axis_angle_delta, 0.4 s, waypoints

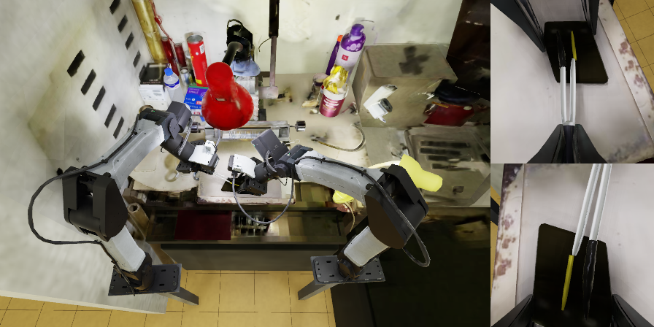R 246 4 124, 7 66 -75, 99 -13 -1, 50. L 279 99 166, -15 -57 -81, -91 39 -11, 8. Camera -137 -5 855, 53 -1 -85, -5 -100 -2

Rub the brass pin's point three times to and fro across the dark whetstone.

right position: 0.0 -0.1 0.2; rotation: 0.01 -0.07 -1.00 0.4; gripper: 7.2
left position: 0.0 2.2 1.2; rotation: -0.38 0.13 0.91 7.4; gripper: 0.0
